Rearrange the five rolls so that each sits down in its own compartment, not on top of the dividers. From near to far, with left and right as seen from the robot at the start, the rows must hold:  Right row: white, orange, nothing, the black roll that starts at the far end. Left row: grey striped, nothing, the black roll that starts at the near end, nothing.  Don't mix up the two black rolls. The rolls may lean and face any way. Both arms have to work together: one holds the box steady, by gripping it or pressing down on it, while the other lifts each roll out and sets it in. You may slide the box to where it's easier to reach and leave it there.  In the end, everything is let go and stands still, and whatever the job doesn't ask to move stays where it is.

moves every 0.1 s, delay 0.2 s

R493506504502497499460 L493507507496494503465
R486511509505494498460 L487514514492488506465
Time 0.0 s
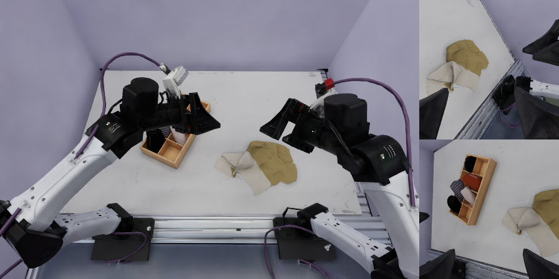C562 R544639327458559569581558499086 L500636335582536545556436448086

R477519516509491497460 L481521520489483508474
R470519523514488497473 L478523524487480510500
R475510524515490498477 L481515521490483507500
R473507528517490498488 L481511521491483507500
R471506531519489498500 L481507521492482507500
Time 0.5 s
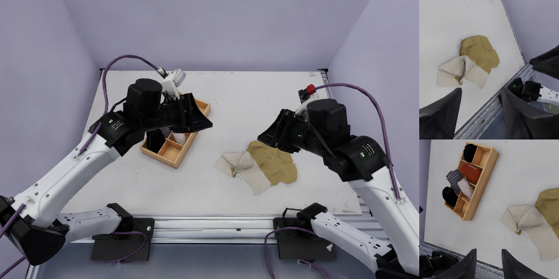C562 R537649328453561564583555509022 L495646339570550551570437466052

R473505527517490498500 L483502520494484505500
R471509528517489497500 L482505521493483506500
R469508529519488498500 L480509522491481507500
R472505525518490499500 L483505520493484506500
R470508525518488499500 L481507521492482507500
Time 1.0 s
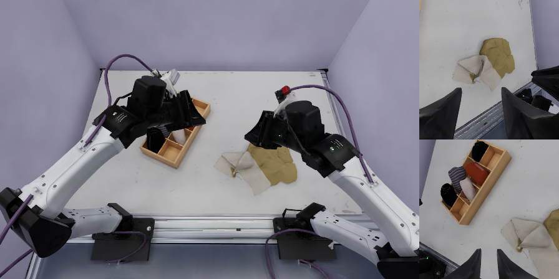C562 R528656335446555564582550526022 L490651345556562555579441486052

R468506526519487499500 L479509521491482507500
R471503524518488500500 L481505519493484506500
R468507524518487499500 L479508520492482507500
R466507524518486499500 L478510520491481508500
R469503521517487500500 L481507518493484506500
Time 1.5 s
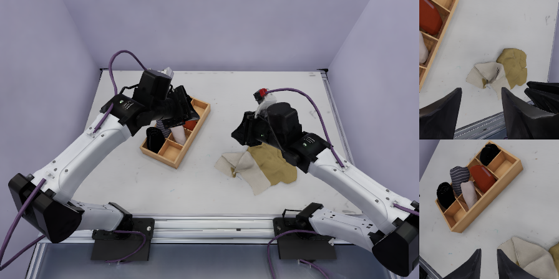C562 R519666342441550563581542541022 L484658351539573556585449508052

R467507521517486500500 L479509519492482507500
R466507521518485500500 L477511519491481508500
R468504520517487501500 L481506517493483507500
R466507520517486500500 L479509519492482508500
R465507520519485500500 L476512518491481509500
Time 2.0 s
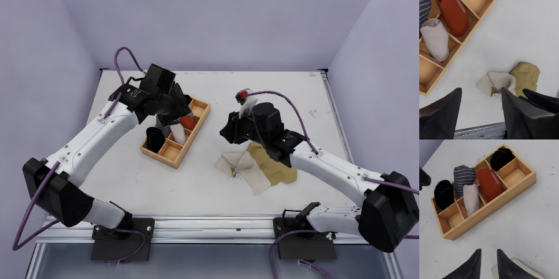C562 R509674349434546560575533557022 L478664358521582552586459530052

R469503518517486501500 L479508516492483508500
R466505520518485501500 L477510517492482508500
R464501522519484501500 L475512516490481509500
R466495521518486502500 L478508514492484508500
R462495523519485502500 L476511516491482509500
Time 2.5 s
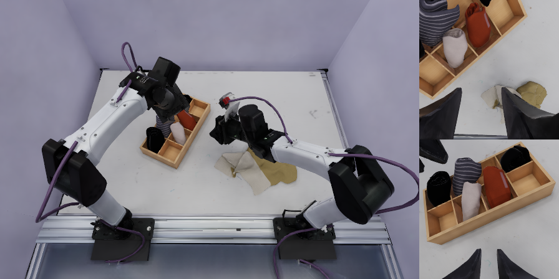C562 R501685354428543554567524570022 L473670363505589545582471549052

R461491524520485503500 L475513513490482510500
R463489524520486504500 L477509512491484509500
R466492521518487503500 L477510511492484510500
R470490518517488503500 L477509508492485509500
R471487517516489504500 L479506507493486509500
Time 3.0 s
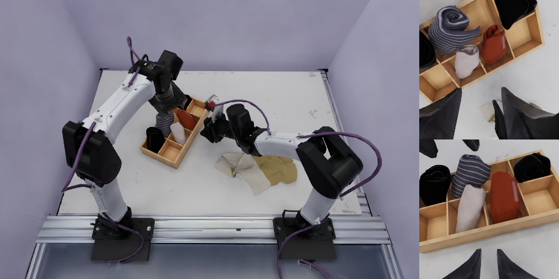C562 R492693359422541547557514581022 L467676370490593534574484565052

R473486515514490504500 L480505507493487508500
R478485512512492504500 L482503503494490507500
R481484510511493504500 L483502501495491507500
R483483509510494504500 L484501500495492506500
R484484509509495504500 L484501502496492506500
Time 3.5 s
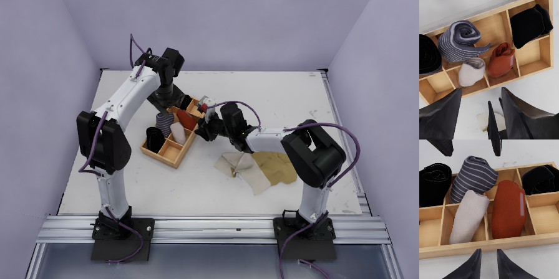C562 R486696362418538544550507587022 L464679373481595526566493574052

R484485509509495504500 L484502503495492506500
R484486509509495503500 L483503503495492507500
R484486508508495503500 L485502502496493507500
R486484508508496504500 L487500499497494506500
R487484506507496504500 L488497497497496505500
